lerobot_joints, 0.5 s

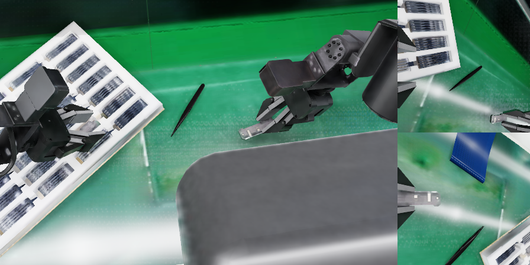R joints -29 -43 52 -104 6 23 68, 358 -97 63, -14 51 -85, 97 26 0, 18. L joints 8 50 -10 -117 12 34 -48, 372 216 92, 29 -62 -73, -90 -43 1, 39. Camera 45 66 881, 35 -4 -94, -11 -99 0
{"right_j1.pos": -28.8, "right_j2.pos": -43.5, "right_j3.pos": 51.9, "right_j4.pos": -103.6, "right_j5.pos": 6.2, "right_j6.pos": 23.0, "right_j7.pos": 67.9, "right_grip.pos": 17, "left_j1.pos": 8.5, "left_j2.pos": 50.5, "left_j3.pos": -9.6, "left_j4.pos": -117.5, "left_j5.pos": 11.8, "left_j6.pos": 34.4, "left_j7.pos": -47.6, "left_grip.pos": 36}

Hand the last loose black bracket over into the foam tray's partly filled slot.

{"right_j1.pos": -27.5, "right_j2.pos": -36.5, "right_j3.pos": 50.3, "right_j4.pos": -108.5, "right_j5.pos": 5.3, "right_j6.pos": 35.8, "right_j7.pos": 63.5, "right_grip.pos": 0, "left_j1.pos": -2.6, "left_j2.pos": 50.0, "left_j3.pos": -20.5, "left_j4.pos": -114.5, "left_j5.pos": 8.0, "left_j6.pos": 29.7, "left_j7.pos": -56.1, "left_grip.pos": 38}
